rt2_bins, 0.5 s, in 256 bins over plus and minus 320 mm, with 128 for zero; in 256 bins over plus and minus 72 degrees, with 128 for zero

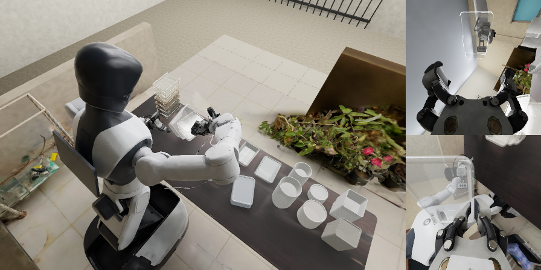R 336 -147 349, -14 81 -58, 10 -57 -82, 6. L 302 45 290, 14 -80 58, 10 -57 -82, 120. Camera -189 -639 1263, 46 37 -80, 62 -78 0

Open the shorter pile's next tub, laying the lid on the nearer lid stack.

0 128 128 128 128 128 128 255 134 93 151 128 128 128 0
